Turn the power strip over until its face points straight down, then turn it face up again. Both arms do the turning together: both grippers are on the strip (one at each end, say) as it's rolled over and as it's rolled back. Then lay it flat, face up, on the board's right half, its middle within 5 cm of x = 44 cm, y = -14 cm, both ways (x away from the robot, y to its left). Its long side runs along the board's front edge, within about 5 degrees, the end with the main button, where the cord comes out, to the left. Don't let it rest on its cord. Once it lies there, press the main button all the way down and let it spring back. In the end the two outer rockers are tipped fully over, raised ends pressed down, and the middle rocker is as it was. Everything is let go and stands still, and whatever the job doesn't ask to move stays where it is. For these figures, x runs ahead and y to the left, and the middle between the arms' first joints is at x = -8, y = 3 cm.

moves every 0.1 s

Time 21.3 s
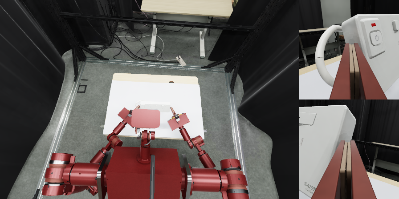C565 R532778359456479588590489542000e605781238 L475776361563497577577502437000e395783241

R505510504490500500500 L510509505490500500500
R506510504491501500500 L510509505490501500500
R506510504491501500500 L510509505490501499500
R506510504491500500500 L510509505490500499500
R506510503491500500500 L510509504491500499500
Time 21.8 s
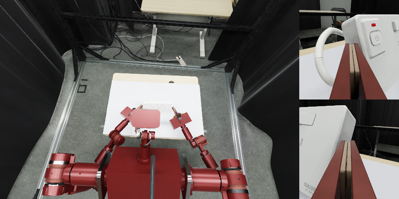C565 R535784362458494590591497542000e608780237 L479781364563511577577492437000e404782242

R506510503491500499500 L510509504491501500500e510499509
R506511504490501500500 L510509505490501500500e507499512
R506510503490501500500 L510508505491500500500
R506509503491500500500 L510508504491500499500
R506510503491500499500 L510508504490500499500e502499516
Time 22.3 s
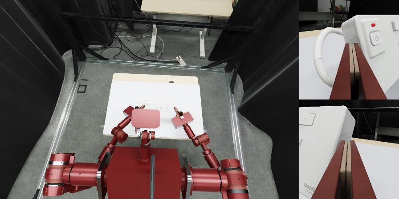C565 R540790364459512591591506540000e611779238 L484788366563526573577480440000e411781247

R506510503491501499500 L510508504490500499500e497500519
R506509503491501500500 L510509505491501501500
R507509503490500500500 L511509504490501500500
R507509503490500500500 L511507504491500499500
R506509503491500500500 L511507504491500499500e492499523
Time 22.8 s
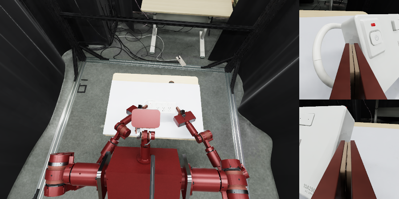C565 R545796366461529587592513537000e614778242 L489794368563540566577469445000e413780256

R506509502491500500500 L510508504490500499500e486499527
R506509502491499500500 L509508504491501501500
R507508502491499500500 L511507503491501500500
R507509502491500500500 L511508503491501499500e494495524
R506509502491500500500 L511508503491500499500e489495527
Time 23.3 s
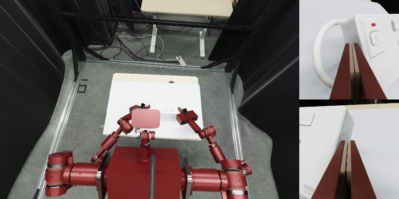C565 R550802367461544581592520533000e618776248 L493800370563552557578460451000e410778269

R506508502490499500500 L510508504491500500500
R507508502490499500500 L511508503491501500500
R507508502491500501500 L511507502491501500500
R506509501491500501500 L510507502491500500500e493490526
R506509501491499500500 L511508502491500499500e489489529
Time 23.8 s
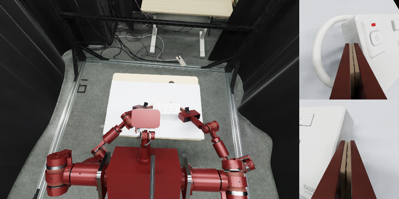C565 R555807368461558571592526529000e622773256 L498806371562563547578453459000e410774281

R506508501491499500500 L509508503491501500500
R506509501490500501500 L510508502490501500500
R506509501490500501500 L511508501490500499500
R506509501490500500500 L510508501491500499500e499486522
R505510500491500500500 L509509500491501499500e496485524
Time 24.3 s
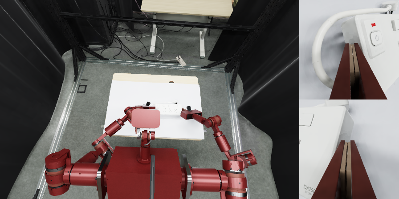C565 R559813368461570559592532523000e624770264 L503812371562571533578446469000e411768292

R504510499491500501500 L507509501492501500500
R505510499491500501500 L507510500491500500500
R505509500492499501500 L508509500491500500500
R503510499495499501500 L506509499496500499500e499490512
R501510498 L504509497e493496506
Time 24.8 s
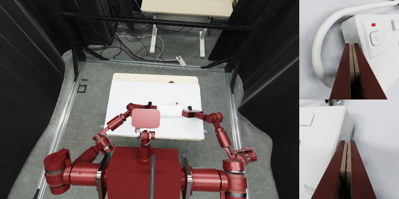C565 R562819368459577550591536519000e625768268 L506818371562574525578443476000e413762299

R500506497 L502506498
R500504499 L500503500
R502505500 L498505501
R504503501 L496504501e492497506
R506502501 L494503501e489497507
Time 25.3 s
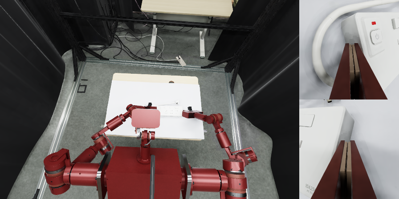C565 R563820368458576549591537520000e625768267 L506820370563574524578442475000e411762300

R504501500 L495502501
R502495500 L498494501
R500488500 L500488500
R500486500 L500486500
R501486501 L500486500e492493509
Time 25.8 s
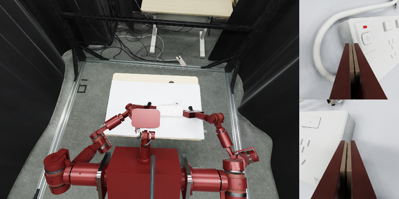C565 R563817367458576549591537520000e627767268 L505816370563574524577442475000e408761302

R500486501 L500486501e491492510
R500487500 L499487501
R500493500 L500493500
hold
hold
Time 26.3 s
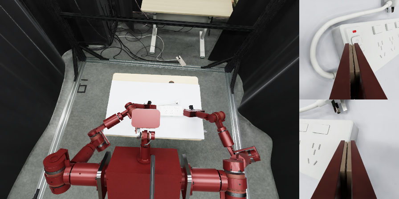C565 R563813367458576549591537520000e627766269 L505812371563573524577442475000e406759304

hold
R495500502498500500500 L502500502
R490499505496500500500 L505500503
R488497507496500500500 L506500503
R487497506496500500500 L505500503
R487498506496500500500 L505500503e502492507
